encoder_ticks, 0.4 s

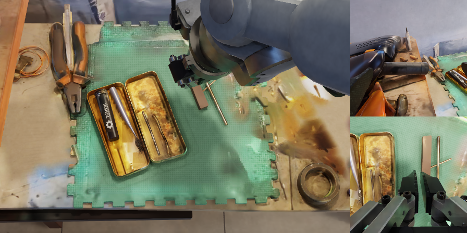R joints 23 71 -91 66 133 -38 28, 600 -69 58, 18 7 -98, 34 -94 -1, 9. L joints 102 -64 -28 -127 -19 6 -9, 419 224 221, 96 -11 -27, -12 -99 -2, 100. Camera 297 1 705, 36 -6 -93, -2 -100 6
2304,2856,1014,2794,3559,1614,2368,9,3204,1314,1732,606,1837,2119,1949,100

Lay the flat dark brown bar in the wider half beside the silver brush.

2306,2858,990,2768,3545,1626,2326,8,3204,1314,1732,606,1837,2119,1949,100
